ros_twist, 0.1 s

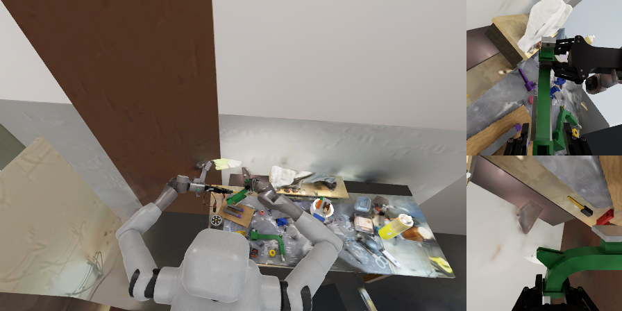R 567 -93 197, 67 32 -67, -58 79 -21, 25. L 501 17 182, 11 -94 -32, -61 -32 72, 44. Camera -102 -39 1193, 65 4 -76, 8 -100 2

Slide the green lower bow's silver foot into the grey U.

right_twist: {linear: {x: 0.000, y: 0.011, z: 0.012}, angular: {x: -0.04, y: 0.08, z: 0.04}}
right_gripper: {position: 0.012}
left_twist: {linear: {x: 0.000, y: 0.000, z: 0.000}, angular: {x: 0.00, y: 0.00, z: 0.00}}
left_gripper: {position: 0.043}
